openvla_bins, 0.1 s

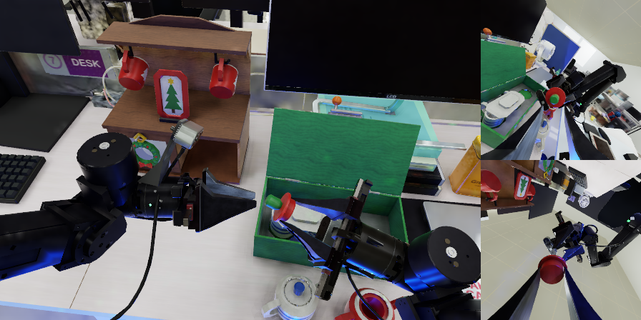R 74 74 458, -90 -41 12, -43 86 -28, 32. L 8 56 455, 100 3 0, 0 21 -98, 34. Camera 607, 0 -69 -72

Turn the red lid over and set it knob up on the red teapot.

128 128 128 128 128 128 62 132 128 128 128 129 127 102
